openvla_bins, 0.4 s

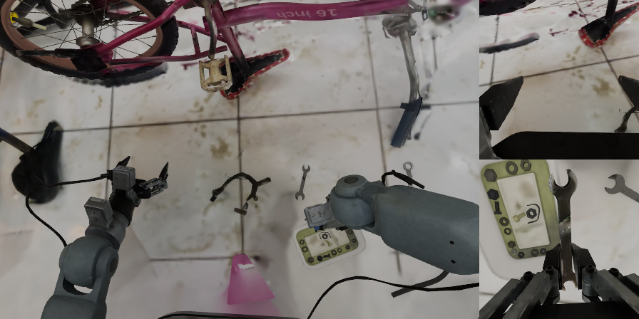R 256 150 969, 12 22 97, -25 -94 25, 13. L -229 0 895, 20 -67 72, 98 15 -14, 101. Camera 1084, -12 -23 -97

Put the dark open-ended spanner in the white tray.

124 155 136 127 125 115 0 128 128 128 128 128 128 255
